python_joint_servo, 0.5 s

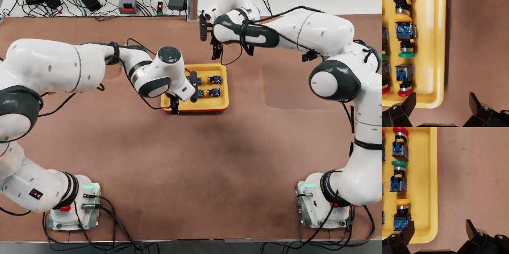R joints 21 49 18 -70 -8 123 -55, 639 -82 125, 2 15 -99, 100 2 2, 87. L joints -30 16 -22 -124 13 139 28, 363 97 119, 1 1 -100, -100 -4 -1, 88. Camera -93 27 1032, 35 0 -94, -1 -100 -1
right.servo_j([0.359, 0.848, 0.307, -1.221, -0.139, 2.145, -0.956])
right.gripper.move(0.087)
left.servo_j([-0.517, 0.274, -0.376, -2.170, 0.223, 2.431, 0.490])
left.gripper.move(0.088)

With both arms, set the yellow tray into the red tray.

right.servo_j([0.357, 0.858, 0.313, -1.206, -0.130, 2.138, -0.968])
left.servo_j([-0.511, 0.267, -0.381, -2.179, 0.220, 2.443, 0.503])
